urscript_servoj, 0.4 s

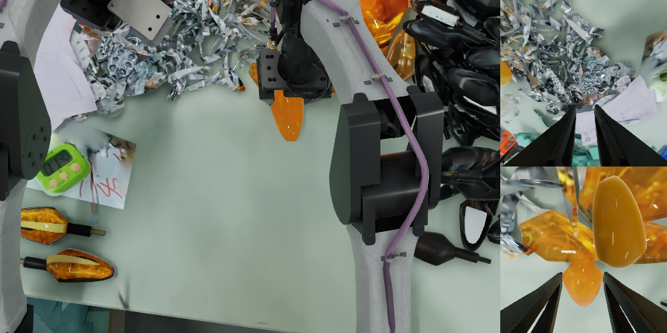R joints 18 140 118 -70 0 8, 439 -80 33, -3 -1 -100, 19 -98 0, 54. L joints -5 130 122 -75 0 106, 471 188 129, 14 -2 -99, -93 35 -14, 25. Camera 4 -3 839, 36 -4 -93, 13 -99 9
servoj([0.3228, 2.4400, 2.0675, -1.2302, -0.0053, 0.1310]) # right
rq_move(102) # right
servoj([-0.0883, 2.2625, 2.1360, -1.3035, 0.0034, 1.8460]) # left
rq_move(185) # left

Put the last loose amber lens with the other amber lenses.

servoj([0.3196, 2.4593, 2.0624, -1.2176, -0.0094, 0.1532]) # right
rq_move(132) # right
rq_move(184) # left
